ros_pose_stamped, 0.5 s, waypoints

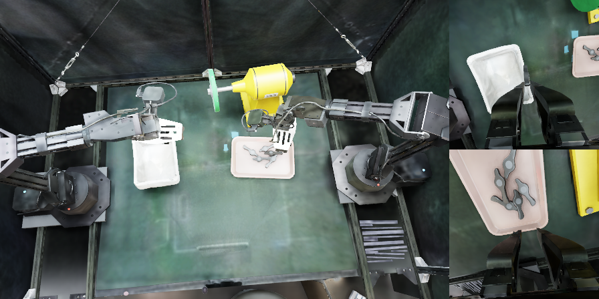R 118 -209 92, -6 -3 -100, 96 -28 -5, 24. L 116 157 212, 27 -11 -96, -13 -99 8, 8. Camera -221 -6 1044, 32 -1 -95, -7 -100 -1
right_pose: {position: {x: 0.1182, y: -0.2088, z: 0.0916}, orientation: {x: -0.798, y: -0.602, z: 0.034, w: 0.008}}
right_gripper: {position: 0.0236}
left_pose: {position: {x: 0.1159, y: 0.1567, z: 0.2122}, orientation: {x: 0.987, y: -0.059, z: 0.139, w: 0.048}}
left_gripper: {position: 0.0077}

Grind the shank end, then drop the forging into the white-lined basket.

right_pose: {position: {x: 0.1181, y: -0.2089, z: 0.0795}, orientation: {x: -0.796, y: -0.599, z: 0.078, w: 0.028}}
right_gripper: {position: 0.0240}
left_pose: {position: {x: 0.0920, y: 0.2050, z: 0.1608}, orientation: {x: 0.994, y: 0.011, z: 0.045, w: 0.102}}
left_gripper: {position: 0.0000}
